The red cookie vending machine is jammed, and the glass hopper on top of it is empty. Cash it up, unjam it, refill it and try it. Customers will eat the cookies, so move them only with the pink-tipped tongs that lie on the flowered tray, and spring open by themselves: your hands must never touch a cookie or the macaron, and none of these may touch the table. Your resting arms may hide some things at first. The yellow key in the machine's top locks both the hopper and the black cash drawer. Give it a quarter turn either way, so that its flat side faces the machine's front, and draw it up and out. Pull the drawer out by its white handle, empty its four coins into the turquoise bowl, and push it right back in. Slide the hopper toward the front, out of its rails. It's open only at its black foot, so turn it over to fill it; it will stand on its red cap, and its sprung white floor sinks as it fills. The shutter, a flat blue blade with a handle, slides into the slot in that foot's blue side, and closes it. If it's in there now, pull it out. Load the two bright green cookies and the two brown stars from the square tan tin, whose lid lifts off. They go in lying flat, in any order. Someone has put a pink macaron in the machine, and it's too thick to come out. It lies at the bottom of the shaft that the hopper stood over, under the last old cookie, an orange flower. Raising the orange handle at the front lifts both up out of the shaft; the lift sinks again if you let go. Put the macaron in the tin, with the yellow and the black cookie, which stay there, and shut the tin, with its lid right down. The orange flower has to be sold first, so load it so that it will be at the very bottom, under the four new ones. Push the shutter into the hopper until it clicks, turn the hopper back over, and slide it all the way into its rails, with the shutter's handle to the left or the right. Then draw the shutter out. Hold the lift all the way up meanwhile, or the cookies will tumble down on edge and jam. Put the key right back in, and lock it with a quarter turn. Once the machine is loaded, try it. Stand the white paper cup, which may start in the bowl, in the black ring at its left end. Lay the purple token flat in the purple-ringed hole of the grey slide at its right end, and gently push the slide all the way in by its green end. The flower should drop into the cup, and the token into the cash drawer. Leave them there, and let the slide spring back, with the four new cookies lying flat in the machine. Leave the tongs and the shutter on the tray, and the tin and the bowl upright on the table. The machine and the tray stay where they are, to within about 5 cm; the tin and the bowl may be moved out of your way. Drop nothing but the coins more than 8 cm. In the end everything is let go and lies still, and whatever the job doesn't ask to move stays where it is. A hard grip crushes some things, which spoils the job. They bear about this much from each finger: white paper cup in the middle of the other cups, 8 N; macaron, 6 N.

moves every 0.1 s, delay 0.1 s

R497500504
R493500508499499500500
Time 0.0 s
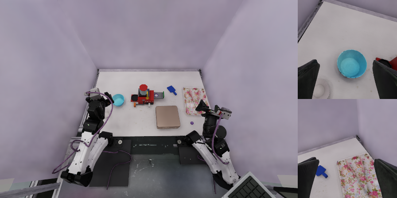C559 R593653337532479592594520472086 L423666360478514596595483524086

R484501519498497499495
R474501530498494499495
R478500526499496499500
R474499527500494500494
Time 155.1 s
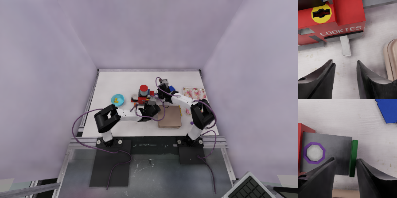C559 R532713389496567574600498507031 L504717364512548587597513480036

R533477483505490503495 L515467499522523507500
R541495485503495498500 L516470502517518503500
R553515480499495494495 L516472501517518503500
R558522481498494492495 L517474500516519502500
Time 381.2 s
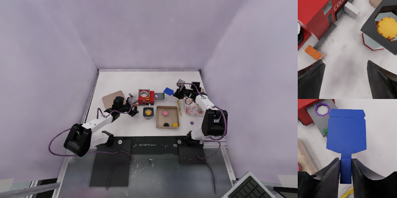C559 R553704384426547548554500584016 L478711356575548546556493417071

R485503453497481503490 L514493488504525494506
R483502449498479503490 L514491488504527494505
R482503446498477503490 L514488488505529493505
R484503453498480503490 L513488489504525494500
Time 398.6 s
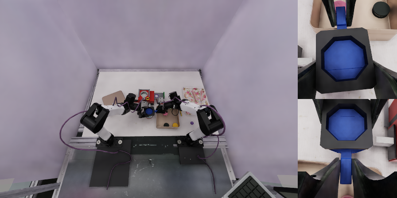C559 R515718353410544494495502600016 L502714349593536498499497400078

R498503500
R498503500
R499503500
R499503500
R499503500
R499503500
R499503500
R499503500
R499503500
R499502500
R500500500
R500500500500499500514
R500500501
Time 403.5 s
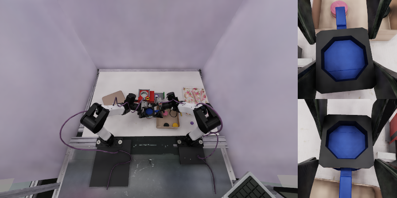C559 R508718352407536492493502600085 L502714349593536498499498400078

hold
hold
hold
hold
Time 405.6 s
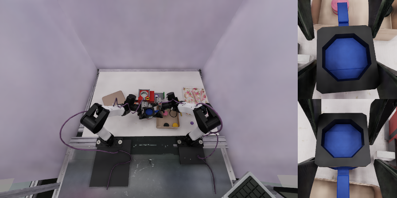C559 R508719352407537493493502600085 L502716349593538502505495400086

L496490503503497498500
L492488502503498499500
L485487501503499499500
L480487499
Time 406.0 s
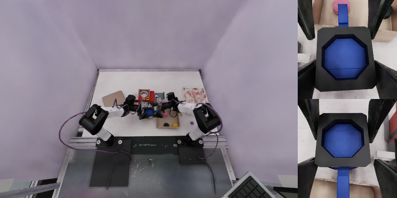C559 R508719352407537493493502600085 L501714348593536505506497400086

R497499500 L475490498
R493500501 L475492496
R489500501 L475493493
R486501501 L475493491500504501500
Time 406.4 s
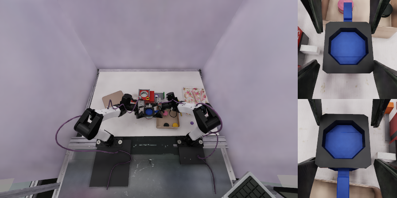C559 R507719352407537491492503600085 L495710349593536508509497400086

R486500503 L473492490500504501500
R487498506502503500500 L473492489499504500500
R489498508503504500500 L476492490499504500500
R491498509503504499500 L480492492499504500500
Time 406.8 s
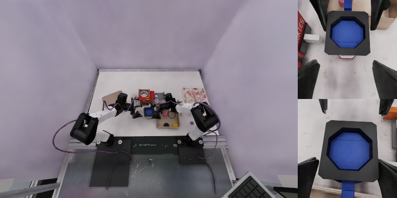C559 R503719350407535489490504599085 L487708348593537508509497400086

R492500509502504499500 L484492493500504499500
R493501508501504498500 L487490496501504499500
R494500509502504499500 L489487500503503498500
R494499509502504499500 L491485501503503498500
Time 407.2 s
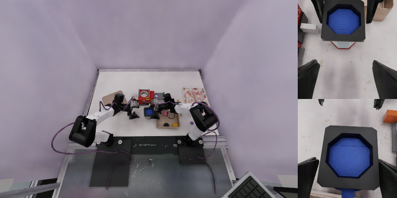C559 R501720349407536489490504599085 L482708346592539506509494401086

R493499509502504499500 L492485503503502497500
R493500508502503499500 L493485504503502497500
R494499508502503498500 L495486504504502497500
R495498508502503498500 L498486504504502497500
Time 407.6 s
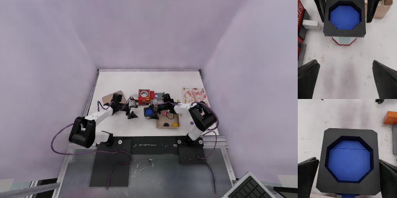C559 R500721349407535489490504599086 L480707347592539507509494401086

R497498508502503499500 L500487504504502497500
R497497508502503499500 L501487504504502497500
R497497509502503499500 L500487504504502497500
R497497509502503499479 L500487504504502497500
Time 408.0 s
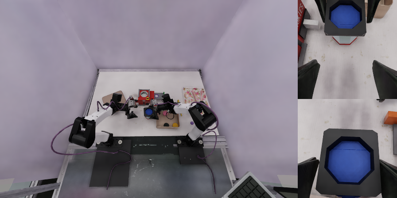C559 R500721349407536489490504599086 L480707347592538507509495401086

R497497508502503499479 L500487504504502497500
R498497507501502499484 L501489504503502498500
R499497505502501500489 L501493501
R499497504502501500489 L500498499
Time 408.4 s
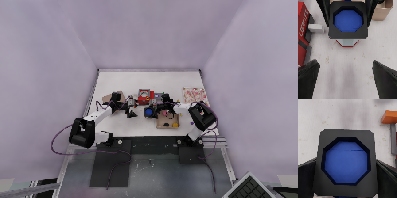C559 R499721351408537491492503600076 L480704348593536506508498400086

R500497503501500501489 L500501498
R500497502 L500502499
R500498502
R500498502
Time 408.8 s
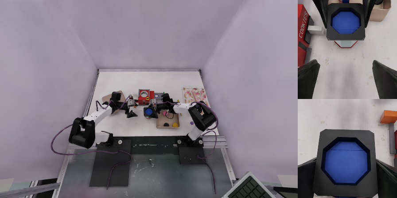C559 R499720351408537492492503600076 L480704348593536506507498400086

R500498501
R500498501
R500498501
R500498501
R499498500
R499498500
R499498500
R499498500
R499498500
R499498499
R499498500
R499498499
R499498499
R499498499
R499498499
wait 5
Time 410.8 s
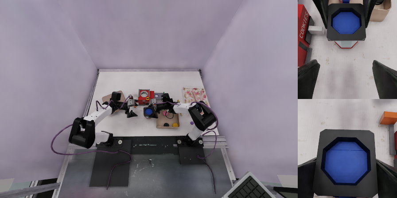C559 R499720351407537491492503600076 L480704348593536506507498400086

hold
R501492499
R502485498500501499490
R502476498503500499490 L500498495498497501500
R503469498505500498490 L501496490495495502500
R504468498511499498490 L503491479490491504500
R505473498515499496490 L506487469486488506500
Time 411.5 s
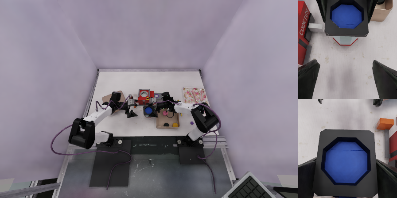C559 R498712352407535492491498600076 L480703347592538509511495401086

R506484496520498494490 L507485465482485508500
R506491495523498493490 L505488466478482510500
R506494495526498492490 L503493472474479511500
R507495496528498492490 L502493479473477512500
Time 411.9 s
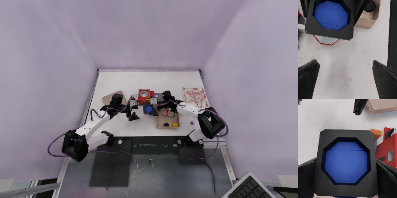C559 R498705351407537495486478597076 L484698337588545513523483404086

R509497496528498492490 L503486487475477511500
R511501495528499491490 L504482493478477511500
R512505494528499491490 L504481496478477511500
R512506494528499490490 L504483498478478511500
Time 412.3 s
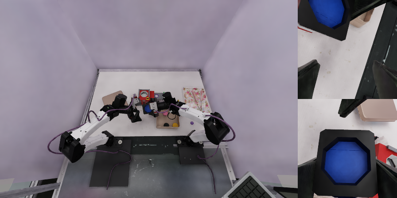C559 R498700350408540501481453586076 L487693335581556518542467415086

R512504496529499491490 L503486498477478512500
R512502498530500491490 L503486498478478512500
R512501498530500491490 L503485497478479511500
R511500499531500492490 L503484496478479511500
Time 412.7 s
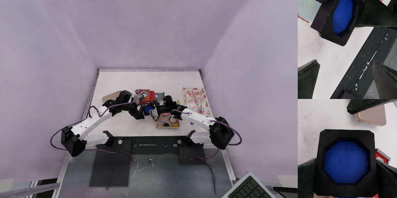C559 R499698347410543507474434571076 L490688336571568519560456433086

R511499500531500492490 L503484496478479511500
R511499501531500492490 L503484494479480512500
R510497502532500493490 L503484495479480512500
R510495502533500494490 L502484496479480512500
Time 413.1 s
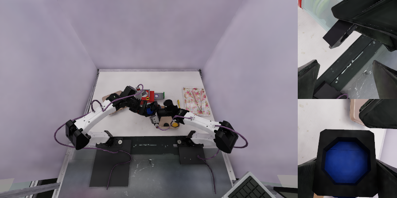C559 R500696345411544513468420550076 L493683337561577517574451455086

R510494503533500494490 L502485502478480512500
R509491504534500495490 L502485506478481512500
R507489505532500496490 L502485511479482511500
R505490504529500497490 L502485515481483510500
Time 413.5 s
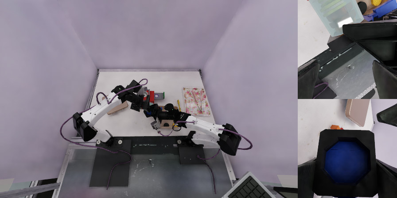C559 R502695344413545521461412528076 L496680340550586508586453478086

R502489501525499498490 L502485517486485507500
R503490504520501500490 L499488513488487507500
R505492507517503500490 L495492506489490506500
R506494507514504500490 L495492504490492506500
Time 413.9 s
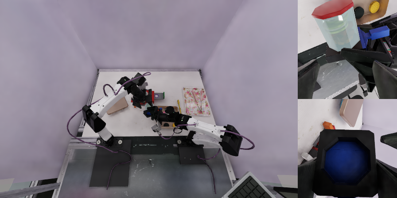C559 R501693341413543522459410512076 L499677347545589505589456495086

R505495506512504500490 L494493504492494505500
R505495505511504500490 L495493503493495504500
R505495506510504501490 L495494501494496504500
R505496506509504501490 L495493501494496503500
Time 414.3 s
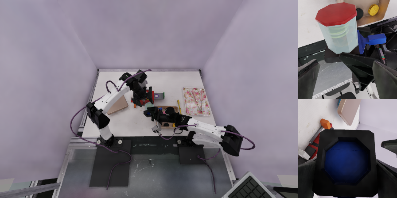C559 R501692341413543523458410507076 L499676350542591502591458503086

R505497505508504501490 L496493502494496503500
R505497505508505501490 L495494501495497503500
R505496505507504501490 L495495499496498502500
R504495506505504501490 L495496495496499502500
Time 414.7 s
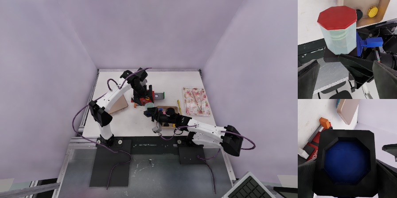C559 R501692341413542525458410504076 L499675352540592501591460507086

R504496506505504501490 L495496495497499501500
R504497507504504501490 L495496496
R504497507504504501490 L496496497
R503497506503504501490 L496496497
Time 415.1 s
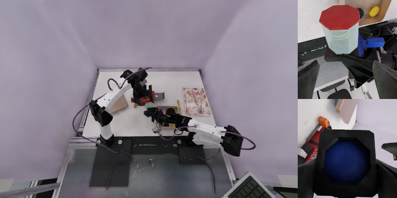C559 R502692341413541526458409502076 L498675352539592500592461508086

R503498504503503500490 L498496497
R502498503 L499498498
hold
hold
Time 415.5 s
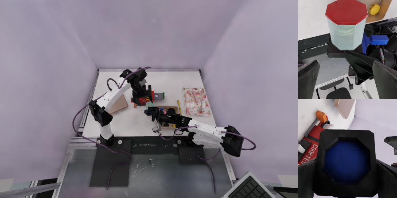C559 R503691343413540530458409501076 L498675351539592498592462509086

R499502499
R499502498
R499501498
R499501498
hold
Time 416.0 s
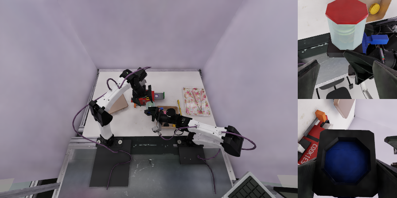C559 R502691342413540530458409501076 L498674351539592498592461509086

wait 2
L505504501503500499500
L509507502505499498500
L513516501506499498500
L515524498506498498500
L515524496506499499500
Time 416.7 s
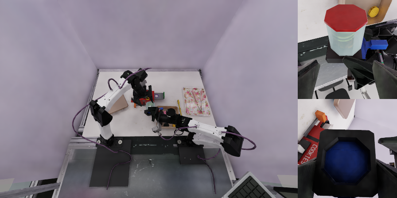C559 R502691342413540530458409501076 L499679351539592499592461510086

L515521498505499498500
L514518502506499498500
L512518503505499499500
L509513501505500499500
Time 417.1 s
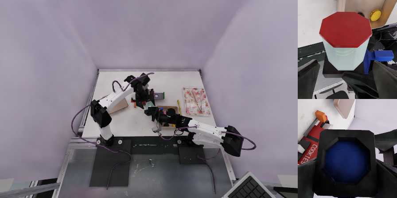C559 R502691342413540530458409501076 L503686351539592500591461510086

L508511500504500499500
L507511500504500500500
L506512499
L506512498
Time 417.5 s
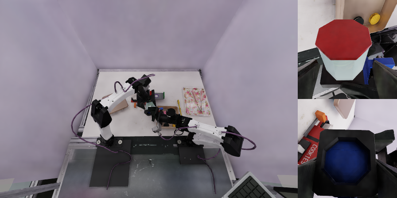C559 R502691342413540530458409501076 L505688351541591501591460509086

L504511498
L503512497
L503512497501500501500
L503511497
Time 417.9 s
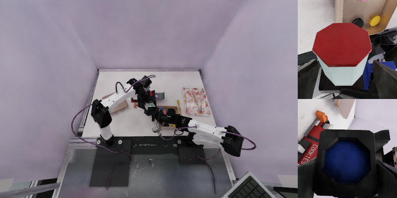C559 R503691342413540530458409501076 L505691351541591502591459509086

L502509496
L501508496
L501508496
L501506496
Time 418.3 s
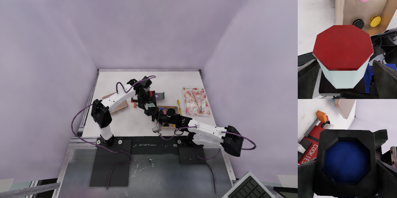C559 R503691342413540530458409501076 L505691351541591502591460509086

L501505496501500502479
L501505496501500502479
L501505496501500502484
L500503498
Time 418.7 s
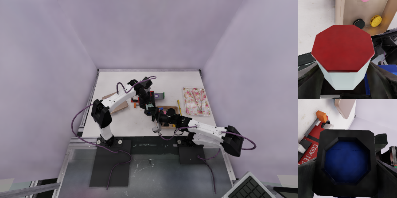C559 R503691342413541530458409501076 L506692350539592501591461509066

hold
L499498502
L499498501
L499498501501500499478
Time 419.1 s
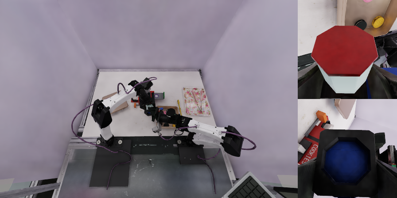C559 R503691342413541530458409501076 L506693350538592502592462509066

L500498500501500499478
L499498500500500499482
L499498500500501499482
L499498500500501500482
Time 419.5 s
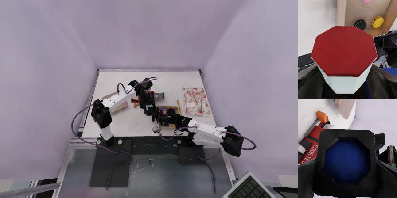C559 R502691342413541529458409501076 L506693350539592502592461509063

hold
hold
L500498500
hold
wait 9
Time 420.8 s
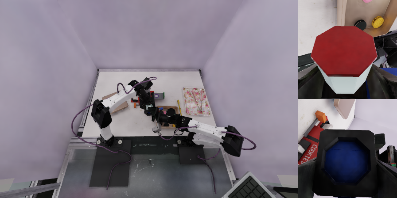C559 R502691342413540529458409501076 L506693350539592503592461509063

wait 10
R500502501
R500503500
R500503500
R501503500
R501504500
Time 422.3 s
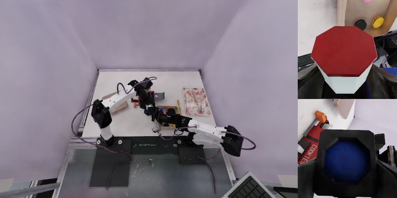C559 R502691342413540529458409500076 L506693350539592503592461508063

R501505500
R501504500499500500514
R502503499500500501511
R506502497499500500510
R512506494
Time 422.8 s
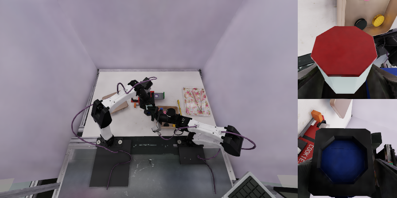C559 R502689342412538530460408499086 L506692350539592502592461506063

R518505492498500497500
R521504490498500497500 L500502502500497500490
R522505490497500496500 L498503504501497502490
R522506490497499496500 L497504505502497502490
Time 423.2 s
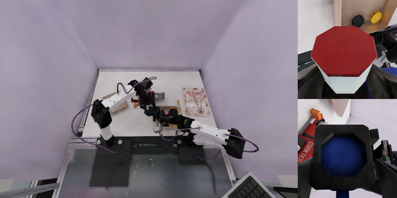C559 R506687341412536531461408499086 L507692349542591499591459507063

R522507490497499496500 L496504505503497503490
R522507488497498496500 L497504505503498502490
R521507487497497495500 L497504504502498502490
R520508486496497495500 L497503503
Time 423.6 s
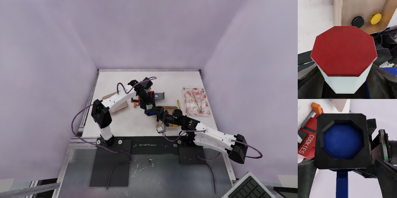C559 R511684340412536532462408499087 L507692349541591501591459508063

R515510487496496495500 L498503502
R513510488496496495500 L498502500
R513516489494497493500 L502498498
R513518490494498492500 L504496497499501497490
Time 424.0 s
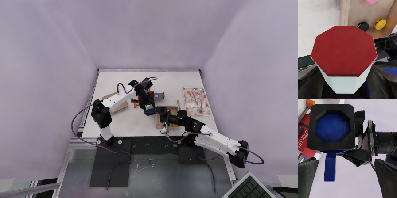C559 R515680338411532532465406496087 L505694350537593504593463509063

R513518490493498492500 L505495497499501497490
R512517491493498492500 L504495497499501497490
R512515493494499493500 L503496497499501497490
R511513493495499494500 L503496498
